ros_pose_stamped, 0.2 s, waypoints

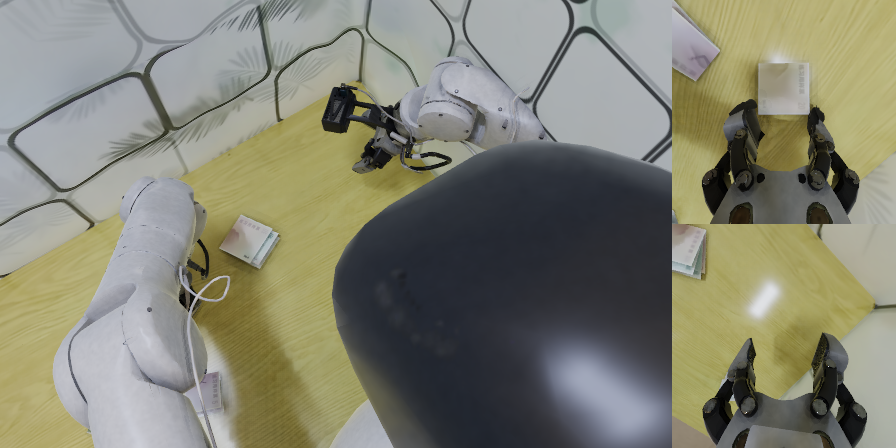R 500 -224 93, 38 33 -87, 65 -76 0, 83. L 455 204 29, -19 36 -91, 88 47 0, 64. Camera 114 87 1049, 29 -19 -94, -55 -84 0
right_pose: {position: {x: 0.5002, y: -0.2242, z: 0.0934}, orientation: {x: -0.905, y: -0.337, z: -0.242, w: 0.090}}
right_gripper: {position: 0.0829}
left_pose: {position: {x: 0.4549, y: 0.2044, z: 0.0293}, orientation: {x: -0.502, y: -0.840, z: -0.107, w: 0.177}}
left_gripper: {position: 0.0639}

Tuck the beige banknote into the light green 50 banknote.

right_pose: {position: {x: 0.5041, y: -0.2353, z: 0.0945}, orientation: {x: -0.904, y: -0.340, z: -0.242, w: 0.090}}
right_gripper: {position: 0.0836}
left_pose: {position: {x: 0.4548, y: 0.2045, z: 0.0292}, orientation: {x: -0.501, y: -0.840, z: -0.107, w: 0.177}}
left_gripper: {position: 0.0593}
